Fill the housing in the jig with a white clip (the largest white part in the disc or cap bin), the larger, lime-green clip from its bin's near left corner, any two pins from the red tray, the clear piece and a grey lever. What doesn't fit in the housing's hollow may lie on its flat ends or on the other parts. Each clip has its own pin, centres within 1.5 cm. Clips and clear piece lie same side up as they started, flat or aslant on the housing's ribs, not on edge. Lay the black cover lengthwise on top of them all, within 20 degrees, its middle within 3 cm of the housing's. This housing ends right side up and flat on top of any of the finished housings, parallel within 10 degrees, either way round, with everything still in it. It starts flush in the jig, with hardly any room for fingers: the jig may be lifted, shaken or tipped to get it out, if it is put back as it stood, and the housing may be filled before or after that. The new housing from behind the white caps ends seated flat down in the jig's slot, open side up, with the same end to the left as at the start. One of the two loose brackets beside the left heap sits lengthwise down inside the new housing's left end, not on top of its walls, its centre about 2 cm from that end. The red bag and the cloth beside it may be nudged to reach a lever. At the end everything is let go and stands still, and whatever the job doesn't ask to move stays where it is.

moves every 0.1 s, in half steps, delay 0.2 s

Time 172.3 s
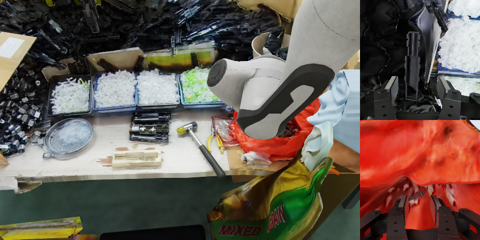C546 R577667400568572514520500402030e578532325 L431619468498598518518518403050e398563342

L497496501499492497500
L496496498499492497500
L496496498498494499500
L496498498
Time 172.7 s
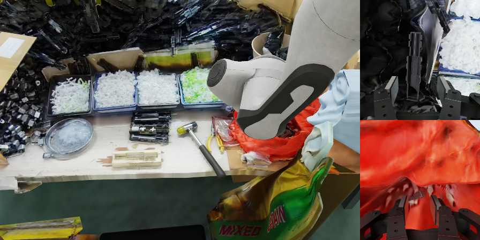C546 R577667400568572514520500402030e578532325 L431619468498598518519518403050e398564342

hold
hold
hold
hold
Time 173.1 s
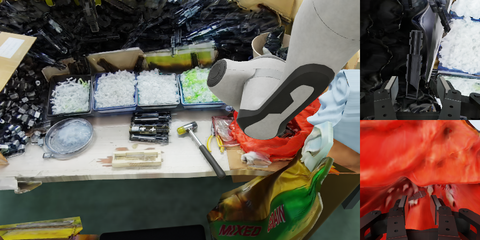C546 R577667400568572514520500402030e578532325 L431619468498598517521517404050e398564342

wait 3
R514514502
R526526505
R530530507
R531534510
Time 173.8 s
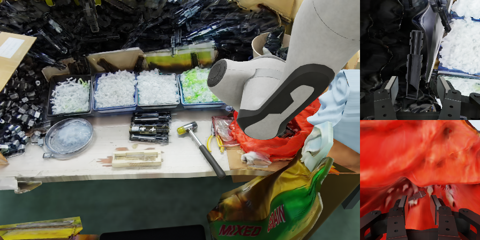C546 R577668400568572514520500402030e578532326 L431619468498598517521517404050e398565342

R529532513
R526530514
R525526514
R518522513
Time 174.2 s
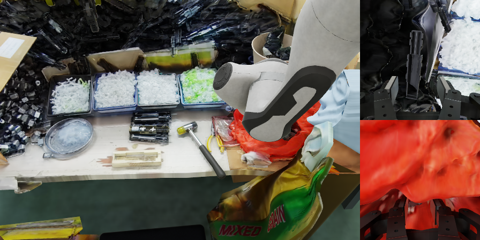C546 R582671400569572512519498402030e577533327 L431619468498598517521517404050e398565342

R513520510
R509520509
R507522510
R507522510
